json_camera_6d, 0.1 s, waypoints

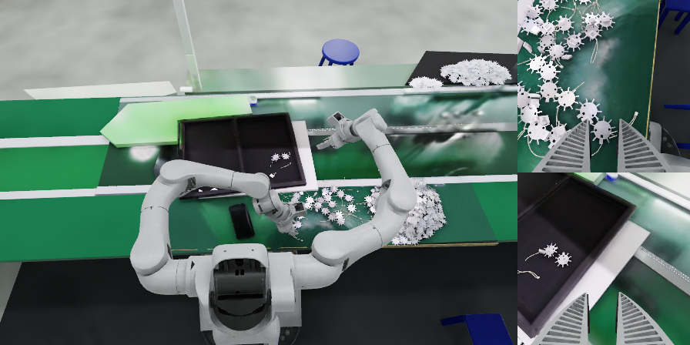R 294 -132 1393, -33 14 93, 73 -58 35, 38. L 152 237 1295, 36 41 83, 22 83 -51, 38. Camera 1273, 0 -52 -85
{"right": {"position": [0.294, -0.132, 1.393], "rotation": [-0.593, -0.801, -0.090, 0.733, -0.582, 0.353], "gripper": 0.038}, "left": {"position": [0.152, 0.237, 1.295], "rotation": [0.907, -0.364, -0.213, 0.215, 0.834, -0.508], "gripper": 0.038}}

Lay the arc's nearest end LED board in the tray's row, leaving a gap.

{"right": {"position": [0.294, -0.132, 1.393], "rotation": [-0.594, -0.800, -0.090, 0.731, -0.583, 0.355], "gripper": 0.039}, "left": {"position": [0.152, 0.242, 1.301], "rotation": [0.906, -0.367, -0.211, 0.217, 0.831, -0.511], "gripper": 0.039}}
